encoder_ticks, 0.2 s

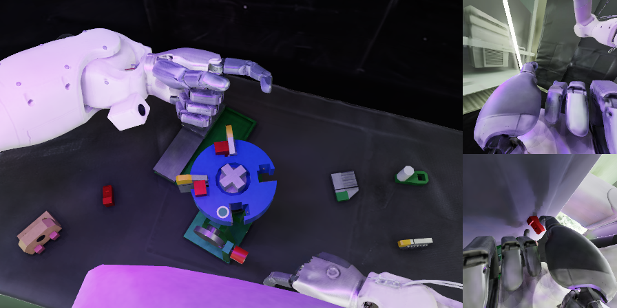R joints 73 -62 -26 107 -108 -12 15, 241 -77 24, -35 46 -82, -79 -61 -1, 36, tips -47 -71 200, -42 -113 200, -21 -75 99, -2 -79 92, 15 -87 82. L joints 91 -45 -13 75 6 53 5, 453 56 366, -54 -74 40, 48 -66 -58, 62, tips -55 62 200, -54 136 201, -20 75 102, 0 77 96, 19 83 84. Camera 187 3 796, 38 9 -92, 24 -97 0
2883,1346,1751,3270,819,1914,2215,36,-47,-71,200,-42,-113,200,-21,-75,99,-2,-79,92,15,-87,82,3087,1536,1900,2906,2117,2650,2103,62,-55,62,200,-54,136,201,-20,75,102,0,77,96,19,83,84

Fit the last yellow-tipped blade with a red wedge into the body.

2887,1367,1751,3250,814,1920,2243,38,-47,-71,200,-42,-113,200,-21,-75,99,-2,-79,93,15,-87,82,3087,1536,1900,2906,2117,2650,2103,64,-55,63,200,-53,135,201,-20,75,102,0,77,95,19,83,84
